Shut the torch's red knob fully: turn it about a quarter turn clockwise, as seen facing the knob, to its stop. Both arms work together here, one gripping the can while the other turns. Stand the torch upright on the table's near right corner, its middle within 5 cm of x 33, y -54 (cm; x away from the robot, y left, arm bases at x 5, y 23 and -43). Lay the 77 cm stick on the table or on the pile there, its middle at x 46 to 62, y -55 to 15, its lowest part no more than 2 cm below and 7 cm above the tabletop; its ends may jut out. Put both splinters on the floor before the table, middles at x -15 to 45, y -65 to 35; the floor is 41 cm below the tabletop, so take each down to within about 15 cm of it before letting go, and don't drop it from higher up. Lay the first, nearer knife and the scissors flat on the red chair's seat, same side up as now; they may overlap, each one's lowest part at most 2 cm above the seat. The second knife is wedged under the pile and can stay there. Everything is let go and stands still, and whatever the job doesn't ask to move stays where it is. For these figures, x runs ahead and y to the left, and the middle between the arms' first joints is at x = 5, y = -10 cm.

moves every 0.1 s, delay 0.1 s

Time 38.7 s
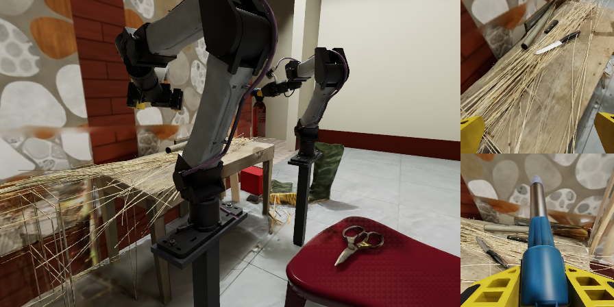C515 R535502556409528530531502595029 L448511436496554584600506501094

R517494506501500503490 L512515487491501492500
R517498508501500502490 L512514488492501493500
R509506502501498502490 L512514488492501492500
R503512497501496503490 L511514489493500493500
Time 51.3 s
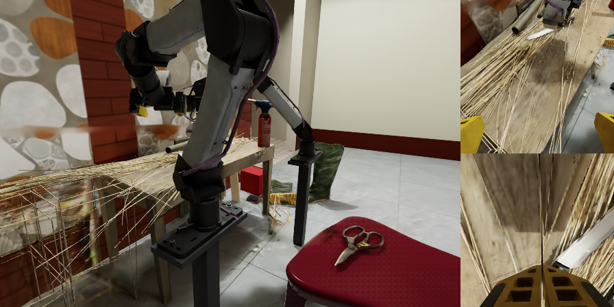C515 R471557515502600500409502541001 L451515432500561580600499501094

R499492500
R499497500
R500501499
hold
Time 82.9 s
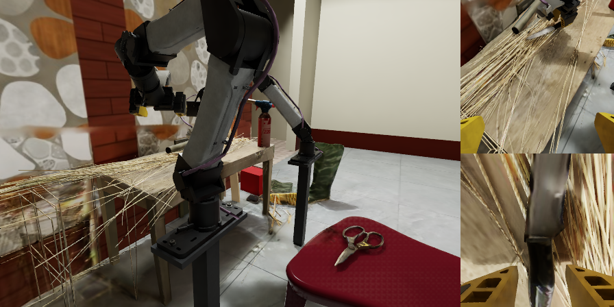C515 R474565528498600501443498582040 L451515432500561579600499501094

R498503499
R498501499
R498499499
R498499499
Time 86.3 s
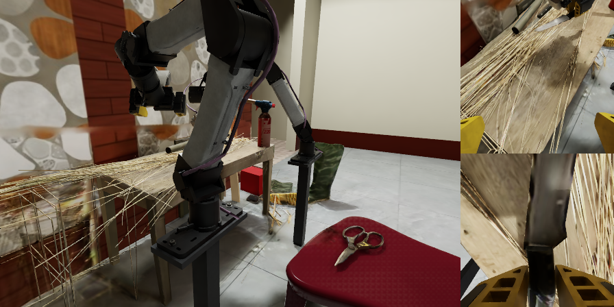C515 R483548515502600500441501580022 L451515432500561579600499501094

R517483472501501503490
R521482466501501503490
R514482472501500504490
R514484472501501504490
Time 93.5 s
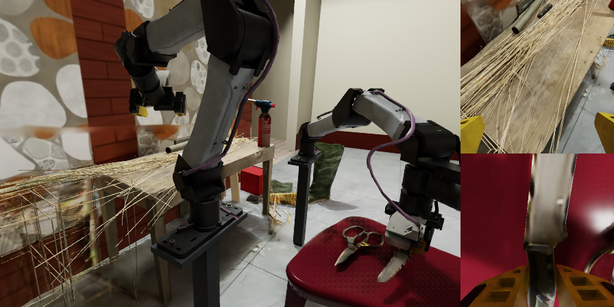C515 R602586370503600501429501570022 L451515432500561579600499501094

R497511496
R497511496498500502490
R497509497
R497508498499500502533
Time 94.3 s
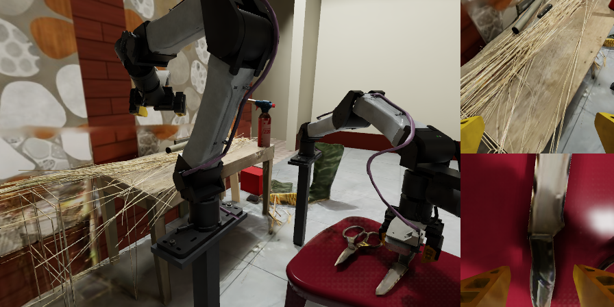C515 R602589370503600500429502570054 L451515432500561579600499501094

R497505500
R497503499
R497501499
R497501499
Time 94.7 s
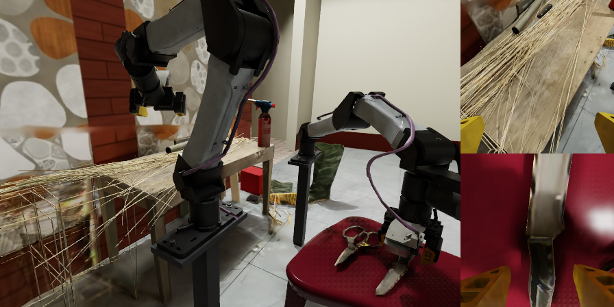C515 R602590370502600500429502570054 L451515432500561579600499501094

R498501500
hold
hold
hold
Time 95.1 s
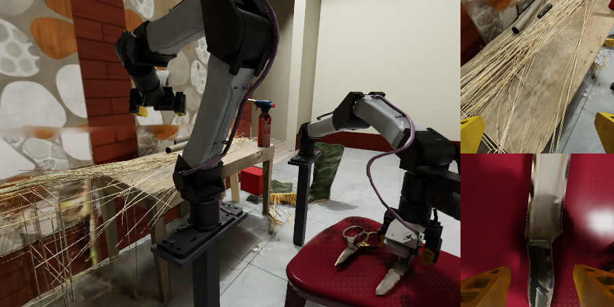C515 R601590370501600500429501570054 L451515432500561579600499501094

hold
R500495500499500500500
R500490499
R500477498497500500500
R501461495494500499500
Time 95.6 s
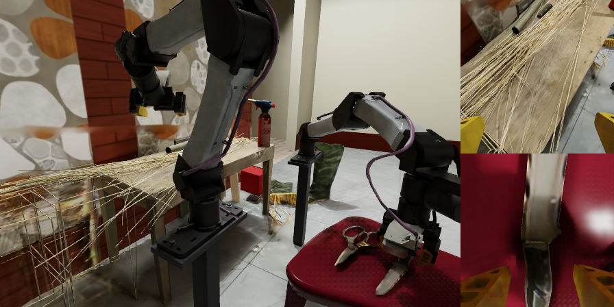C515 R601591370501600501429500570054 L451515432500561579600499501094

R501447494492500499500
R502433489489500498500
R492429493488499499500
R482434504490499500500
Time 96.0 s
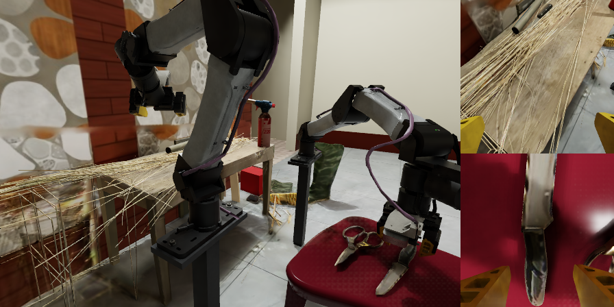C515 R601583370501600498429502570054 L451515432500561579600499501094

R464446523493498501496
R449455531494497502500
R437459536493496502493
R434459533491495503500
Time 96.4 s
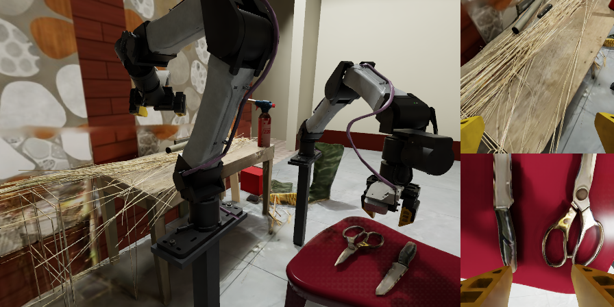C515 R594573380500600498428501570051 L451515432500561579600499501094

R437460533490494503494
R440461533491492503500
R441463536492492504495
R441464538493491504500
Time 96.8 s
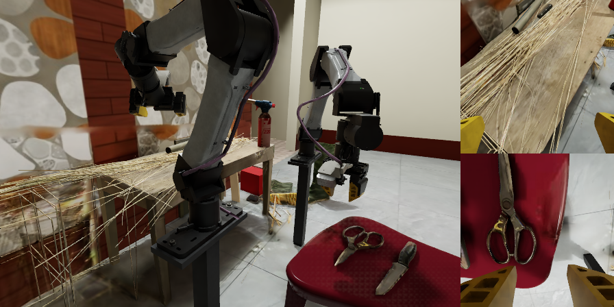C515 R570564397498600497428501569043 L451515432500561579600499501094

R441465542494491504494
R442465544494491505495
R443467547495491505494
R444468549495490505500
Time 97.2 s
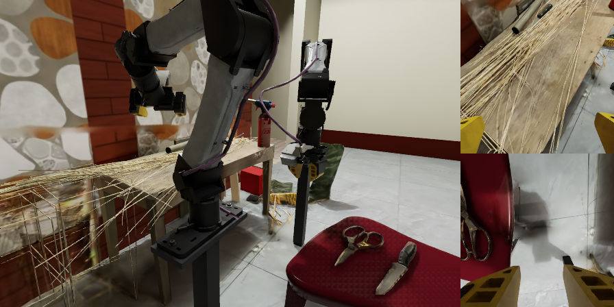C515 R551557412495600495426500567035 L451515432500561579600499501094

R445469550496490505494
R447471552497490505500
R450473555498489504494
R452476558498488504500
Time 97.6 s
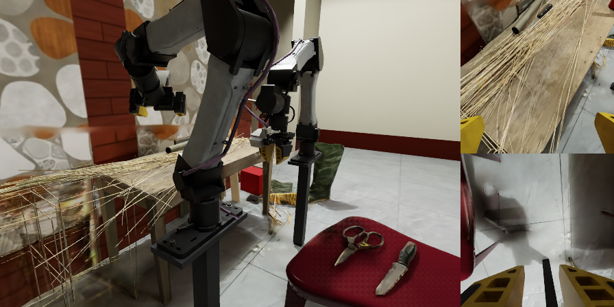C515 R531550429491599492424498566028 L451515432500561579600499501094

R454479561498488504494
R456481561498488504500
R457484560498488504495
R458486559497487504500
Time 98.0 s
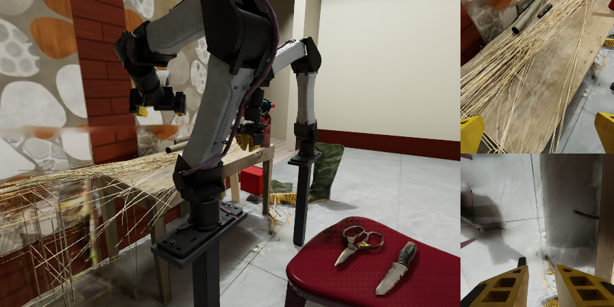C515 R513547450488599494423494564022 L451515432500561579600499501094

R456489556496487504495
R452490553495487505500
R444493546495486505500
R439497541495486505500
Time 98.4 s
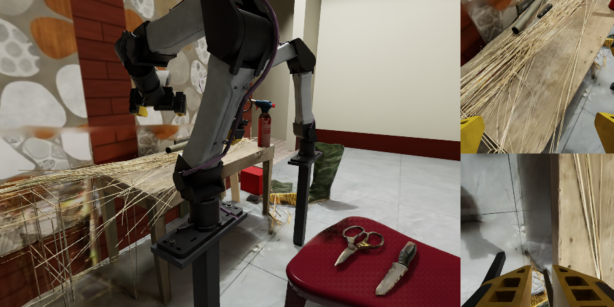C515 R499547473487599495421492561017 L451515432500561579600499501094

R434500533495487506500
R432500527495488506500
R435499518495490506500
R440498512495491505500
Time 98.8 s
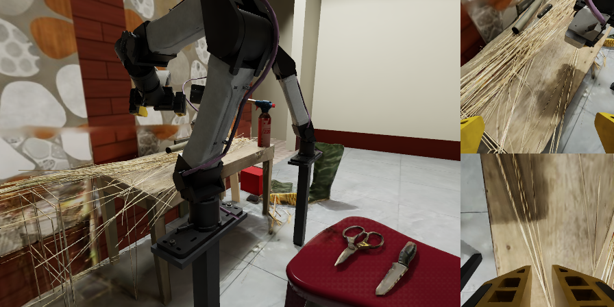C515 R477550487484599494417490556017 L451515432500561579600499501094

R453498507495493503500
R462498504495495501500
R475503501495496499500
R483507499495497497500
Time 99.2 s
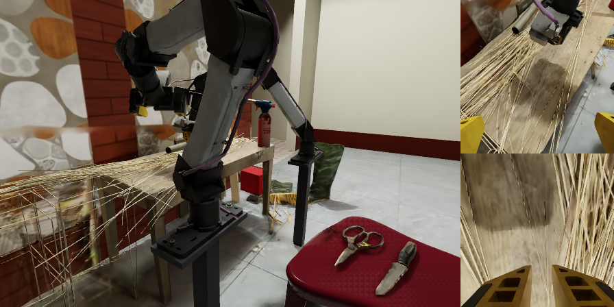C515 R460553491481598493416487552017 L451515432500561579600499501094

R493507498495497496500
R496505497495498496500
R499498497495498498500
R499493497495499500500
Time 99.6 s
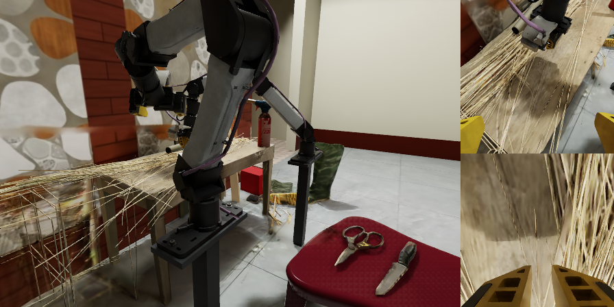C515 R456558491485599493414491551017 L451515432500561579600499501094

R500491496495499501500
R499491497495499501500
R499491497495499501500
R499491497495499501500
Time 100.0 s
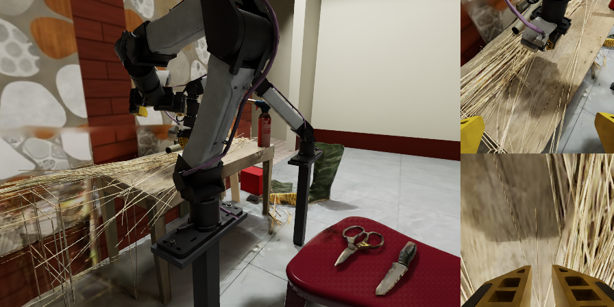C515 R457558491486599493414491551017 L451515432500561579600499501094

R498491497496499501500
R499492498497499501500
R499495498
R500498498
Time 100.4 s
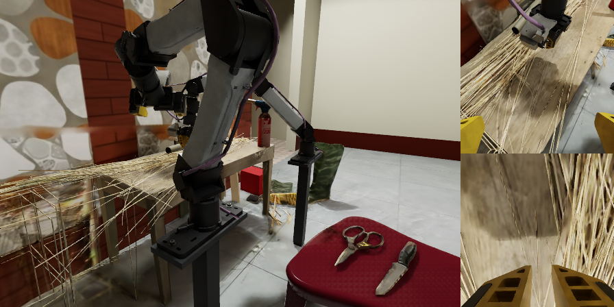C515 R456556490486598489414493550017 L451515432500561579600499501094

R500498499
R500498500
R499498501
R499498501
R499498501
hold
R499505500
R499512499501499498500
R499519498501499497500
R500525498501499495500
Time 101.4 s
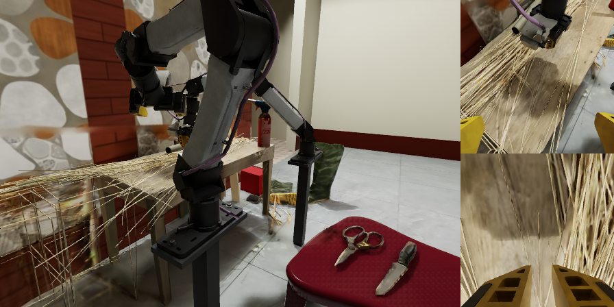C515 R456556490486598488414494550017 L451515432500561579600499501094

R501529498501499494500
R501528498501499494500
R502524498501499495500
R502520498501499496500
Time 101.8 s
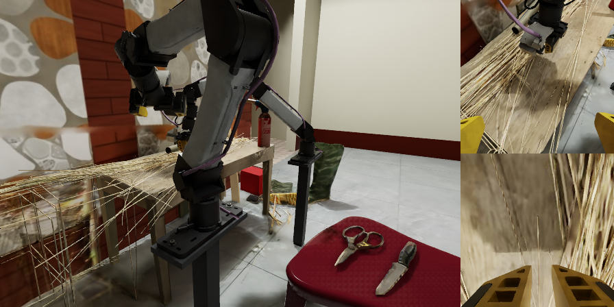C515 R456561490489599488413496550017 L451515432500561579600499501094

R503518499501499496500
R502517499501499496500
R502518499501499496500
R503519499501499496500
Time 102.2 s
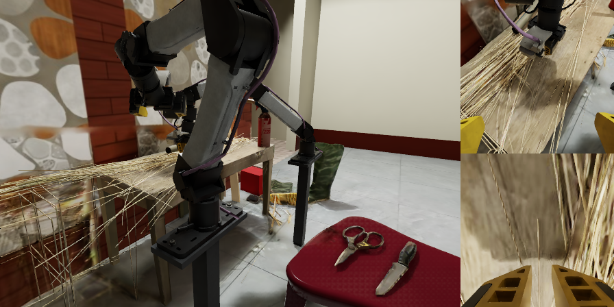C515 R455564490491599488413497549017 L451515432500561579600499501094

R504518499501500496500
R504516498501500497500
R504514499
R503513499
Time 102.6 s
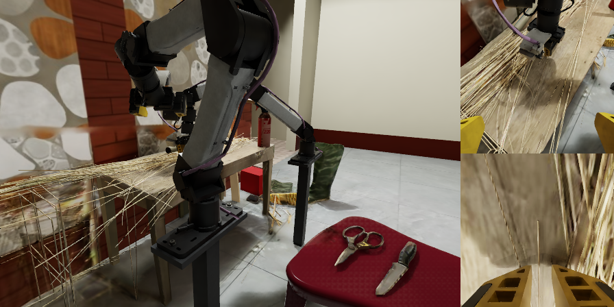C515 R455566490492599488413498549017 L451515432500561579600499501094

R504513499
R504513499501500497500
R504513499
R504512500
R503508500
R501502500
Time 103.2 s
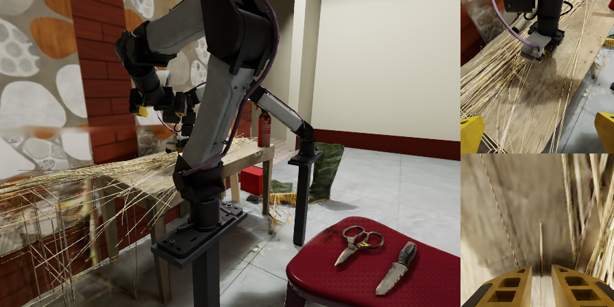C515 R456568490493599489413500549017 L451515432500561579600499501094

hold
hold
hold
hold
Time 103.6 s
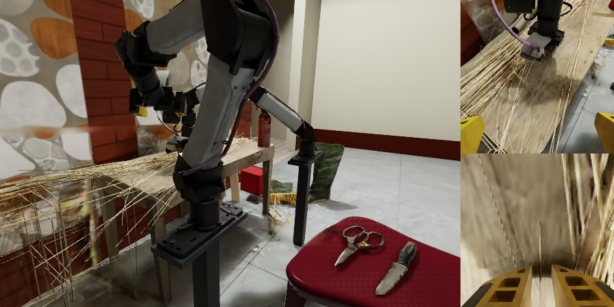C515 R456569490493599489413500549017 L451515432500561579600499501094

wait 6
R501500499500500500483
R501500499500500500483
R499500501500500500495
hold
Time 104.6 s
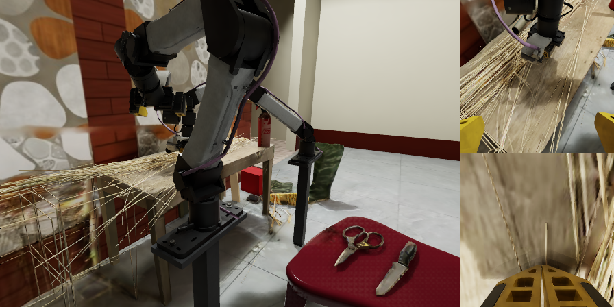C515 R456569490494599489413500549000 L451515432500561579600499501094

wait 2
R499498501
R499496501
R499488501
R499481501
R499471501
R498464501
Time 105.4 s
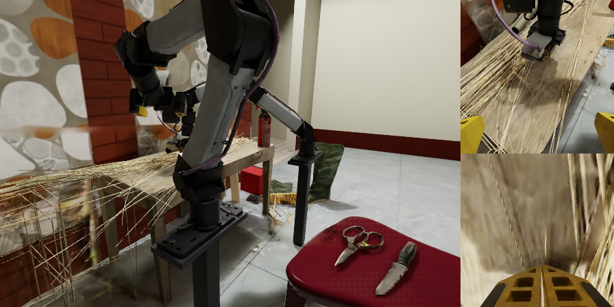C515 R457567490495599489413501549000 L451515432500561579600499501094

R499466501
R501471501
R503482501
R503489501
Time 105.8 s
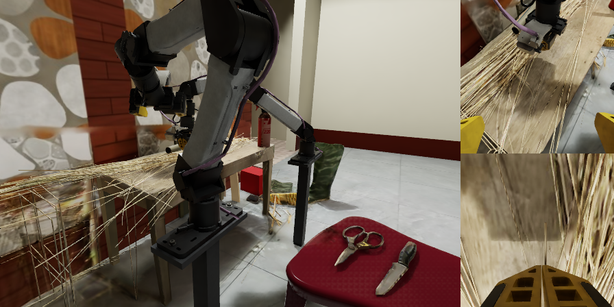C515 R456559490494599489413500549000 L451515432500561579600499501094

R500491501
R497491501
R497492501
R497492501
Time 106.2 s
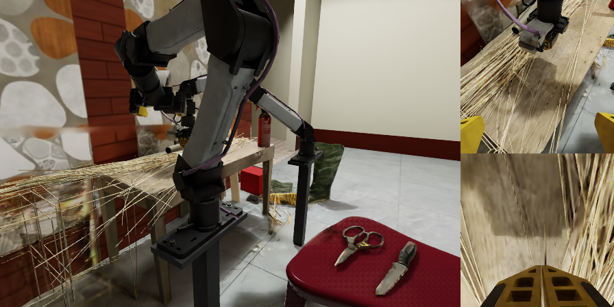C515 R457558490496599489413502549000 L451515432500561579600499501094

R497493501
R497494501
R498494501
R498495501
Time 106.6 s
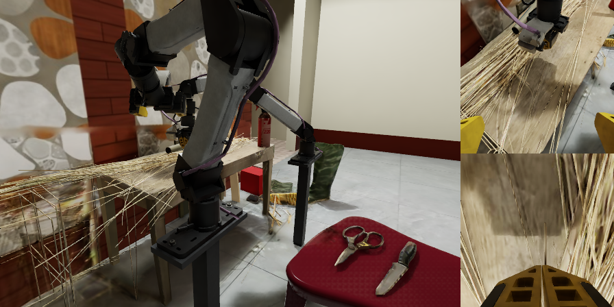C515 R457558490496599489413501549000 L451515432500561579600499501094

R499496500
R499496500
R499496500
R499497500
R500497500
R500497500
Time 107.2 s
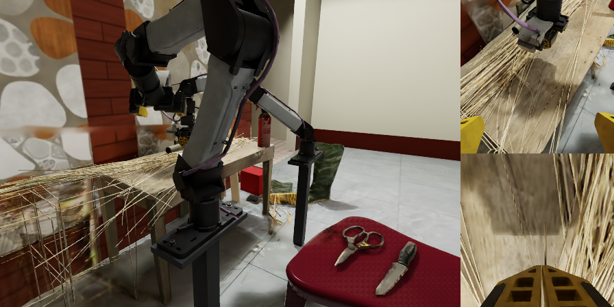C515 R456557490495599489413501549000 L451515432500561579600499501094

R500498500
R500498499
R500498499
R500498500
R500498500
R500498500
R500498500
R500498500
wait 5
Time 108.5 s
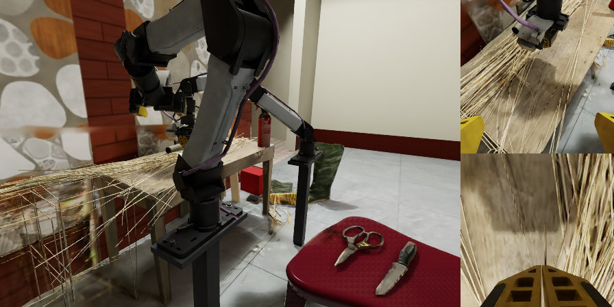C515 R456556490494599489413500549000 L451515432500561579600499501094

hold
R504500498
R508498495
R520491488
R527484481
R538478471501500502500
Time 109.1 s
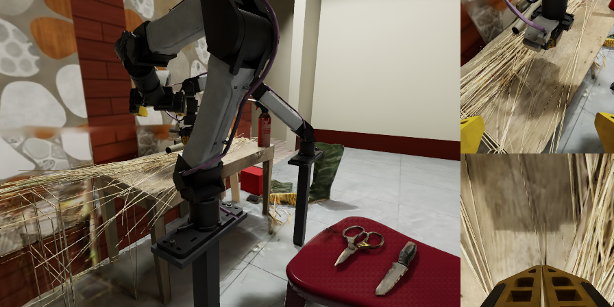C515 R462556489497599489413503549000 L451515432500561579600499501094

R543476464501500503500
R549482462502501503500
R552488463502503502500
R552499464502504502500
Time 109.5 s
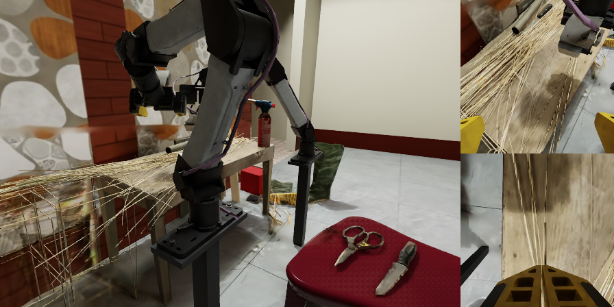C515 R480547478497599490411502546000 L451515432500561579600499501094

R551506464502504502500
R549519465502504501500
R546528466502505502500
R538542470502505502500
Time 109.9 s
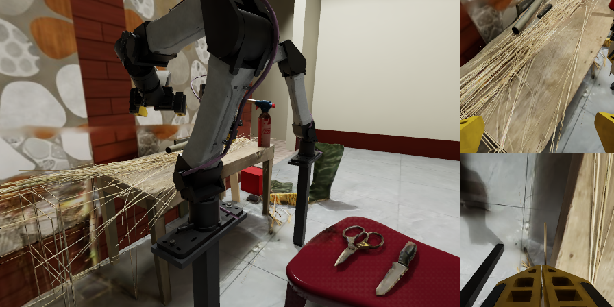C515 R498548467498600491411503545000 L451515432500561579600499501094

R531552474502506502500
R519562478501506503500
R511567481501505505500
R503574484501505505500
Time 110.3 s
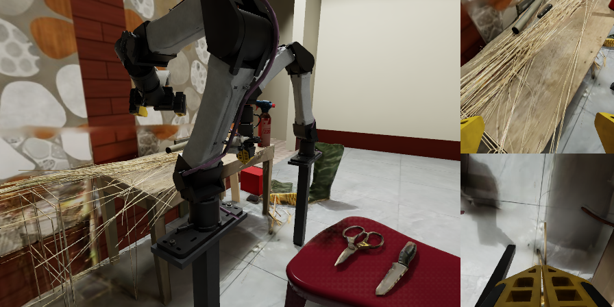C515 R515564459501600494411504545000 L451515432500561579600499501094

R500581486501504504500
R496583489501504504500
R494582490500503504500
R491581490500502505500
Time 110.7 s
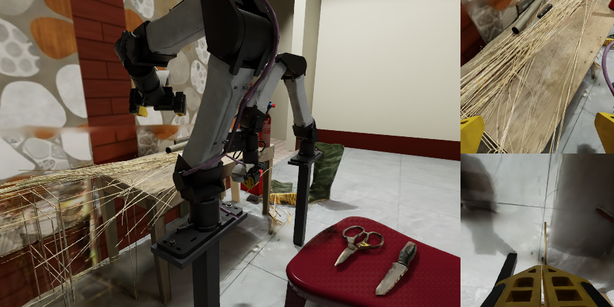C515 R520585456502600497412504547000 L451515432500561579600499501094

R490581491500502505500
R491582493500502505500
R490581493500501504500
R487579493500501505500
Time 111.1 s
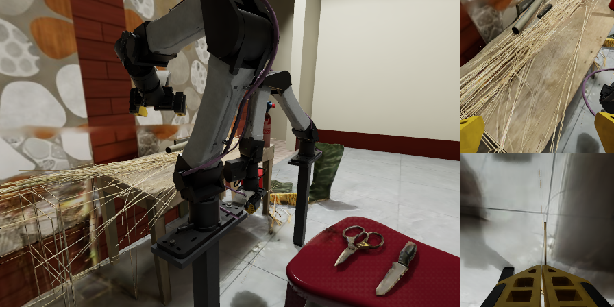C515 R521610456504600498412504548000 L451515432500561579600499501094

R488578493500501505500
R492573496500501504500
R497568498501501503500
R500558501
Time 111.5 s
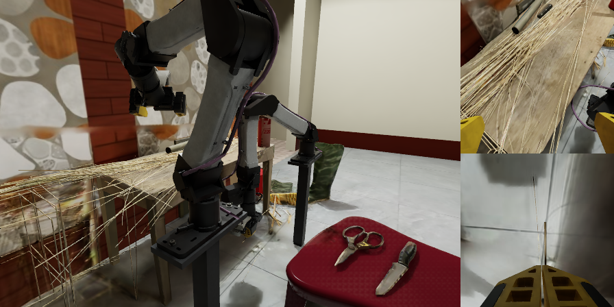C515 R517635454502600498413502548000 L451515432500561579600499501094

R502550502
R504538504
R506529505
R508520506503501499500
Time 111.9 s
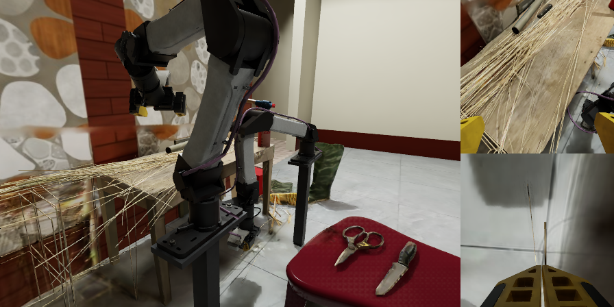C515 R516648452500600497413501549000 L451515432500561579600499501094

R508516506503501499500
R510514507503500499525
R513514509504500498525
R514515510504500498518
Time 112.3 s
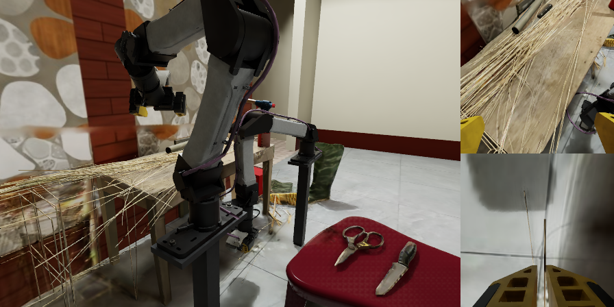C515 R514649451498600496413500549007 L451515432500561579600499501094

R514515510504500498500
R512512509503501498500
R506507506
hold
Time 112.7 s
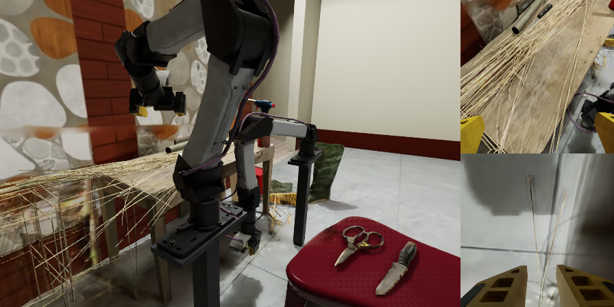C515 R518652454501600499413501549025 L451515432500561579600499501094

R498500499
hold
hold
hold
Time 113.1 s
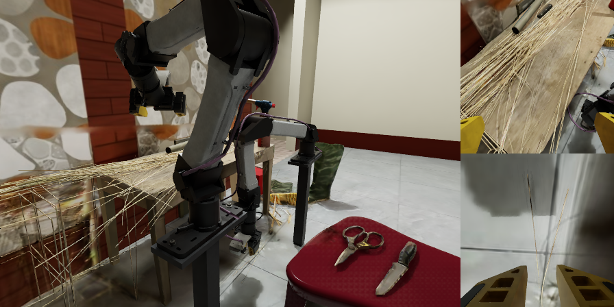C515 R518652454500600499413500549025 L451515432500561579600499501094

hold
R500494500
R500489500
R500475500500500500513
R498460498500500500513
R491447494499500502516
R486443491498500503509
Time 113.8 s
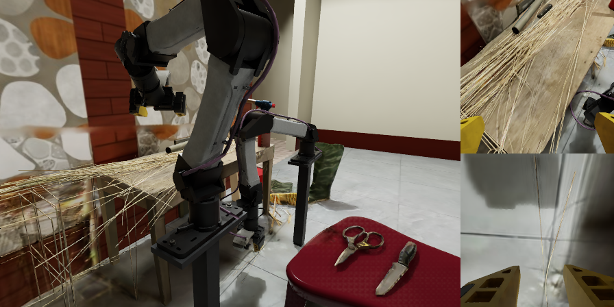C515 R521647456502600501413502549039 L451515432500561579600499501094

R490454493498499502509
R497467498
R502481501
R504488503
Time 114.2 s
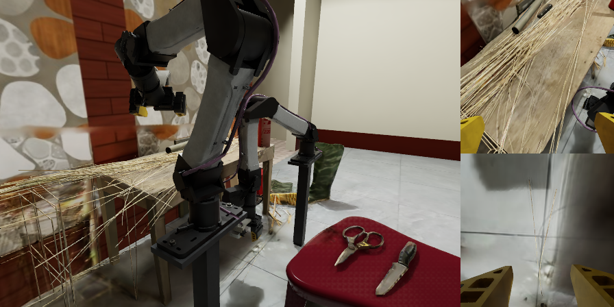C515 R517635454499600499413500549049 L451515432500561579600499501094

R501490501
R498490499
R497490498
R496490498
